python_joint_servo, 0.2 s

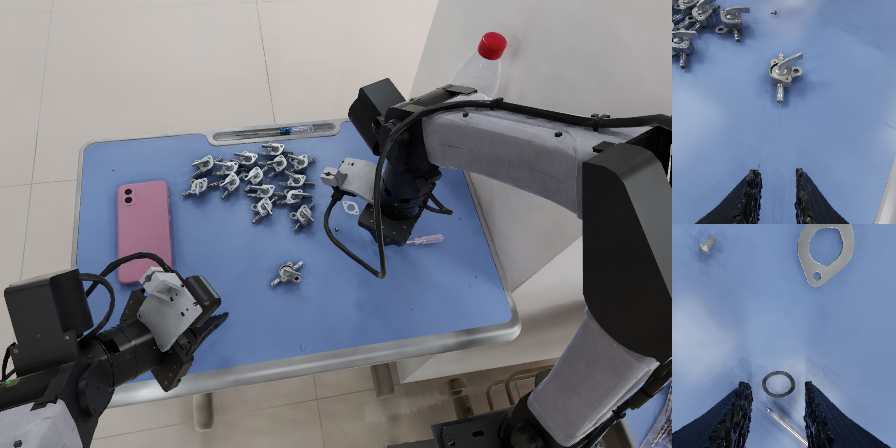R joints 19 107 68 -52 0 -31, 302 -123 21, -2 -1 -100, 77 -64 -1, 29. L joints 8 61 14 -13 50 53, 209 125 54, 41 -72 -56, -87 -50 1, 20. Camera 32 56 634, 43 -16 -89, -18 -98 9
right.servo_j([0.340, 1.866, 1.184, -0.900, -0.003, -0.549])
right.gripper.move(0.029)
left.servo_j([0.133, 1.072, 0.248, -0.229, 0.866, 0.917])
left.gripper.move(0.020)

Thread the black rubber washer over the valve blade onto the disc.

right.servo_j([0.337, 1.870, 1.169, -0.877, -0.006, -0.550])
right.gripper.move(0.030)
